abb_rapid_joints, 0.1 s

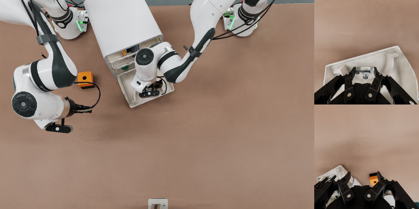R joints 12 28 5 -91 5 104 21, 578 -334 190, -27 2 -96, -10 -100 0, 90. L joints -42 46 -13 -87 10 131 -65, 422 -34 40, -5 -1 -100, 12 -99 1, 65. Camera 865 30 1038, -34 -2 -94, 0 100 -2
T_ROB_R: MoveAbsJ [11.7,27.8,4.8,-91.2,4.6,104.3,20.6], vmax, fine, tool0;
T_ROB_R: g_MoveTo 89.8;
T_ROB_L: MoveAbsJ [-42.2,46.4,-13.4,-87.2,10.2,130.8,-64.7], vmax, fine, tool0;
T_ROB_L: g_MoveTo 64.6;

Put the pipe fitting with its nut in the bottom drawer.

T_ROB_R: g_MoveTo 89.7;
T_ROB_L: MoveAbsJ [-44.2,47.0,-11.6,-86.7,12.4,131.9,-67.3], vmax, fine, tool0;
T_ROB_L: g_MoveTo 24.2;
